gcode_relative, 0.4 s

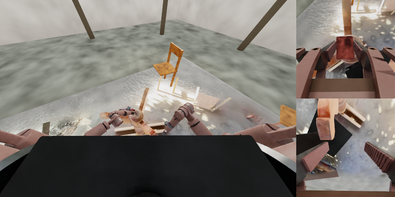R 254 -174 909, 0 0 -100, 63 -78 0, 81. L 486 171 840, 51 -25 -82, -44 -90 0, 43. Base. Camera 61 -1 1657, 59 -1 -81, 0 -100 0

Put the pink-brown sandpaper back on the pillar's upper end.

T1 G91 G1 X6.0 Y-23.4 Z3.1 A0.0 B0.0 C0.0 S81.4
T2 G91 G1 X5.0 Y-35.4 Z-45.8 A0.1 B-0.4 C-3.6 S37.0
